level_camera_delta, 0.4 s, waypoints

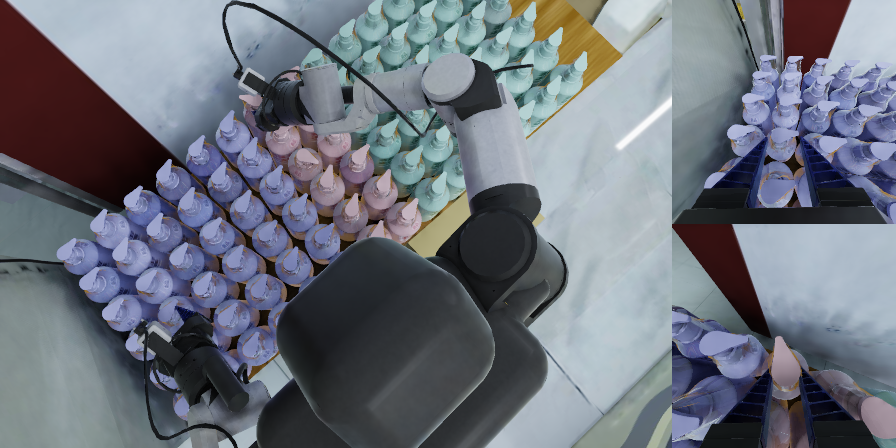R -182 1044 459, -63 71 31, 43 -1 90, 33. L -332 970 -24, -61 59 53, 66 0 75, 50. Camera 1230, 0 99 17, 100 0 0

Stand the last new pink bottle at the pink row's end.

R500501498500500500516 L499499500500500500501
